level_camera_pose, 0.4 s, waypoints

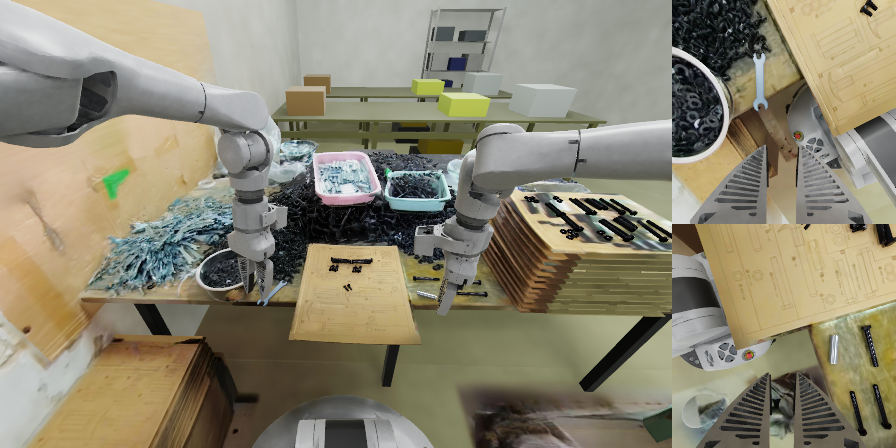R 259 525 441, 0 100 0, 34 0 94, 31. L -191 497 459, -8 99 -13, 86 0 -52, 38. Base. Camera 614, 0 55 83, 100 0 0
R565631360500600500534500594031 L452624365492599487586500448038 B500500500

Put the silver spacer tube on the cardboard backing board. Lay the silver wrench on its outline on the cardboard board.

R565631360500600500534500594032 L452624365492599487586500448039 B520498500
